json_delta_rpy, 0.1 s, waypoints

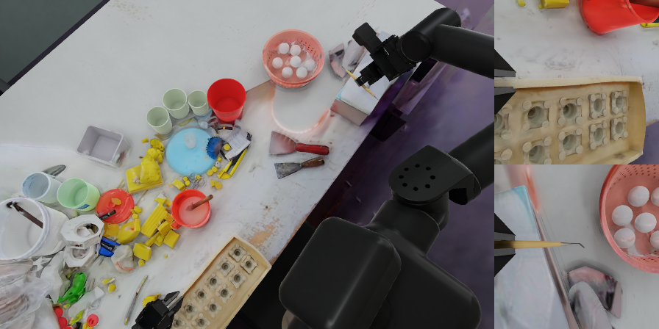R 241 -620 168, 23 -9 -97, -21 -98 4, 8. L 276 269 86, -5 -64 -77, -100 7 0, 10. Camera 185 52 1071, 18 -23 -96, -78 -62 0

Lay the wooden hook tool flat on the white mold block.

{"right": {"position": {"x": -15.8, "y": -46.2, "z": -17.3}, "rotation": {"roll": 0.7, "pitch": -0.8, "yaw": -1.7}, "grip": 0.00}, "left": {"position": {"x": 0.2, "y": -0.7, "z": 0.1}, "rotation": {"roll": 0.0, "pitch": 0.1, "yaw": 0.0}, "grip": 0.00}}
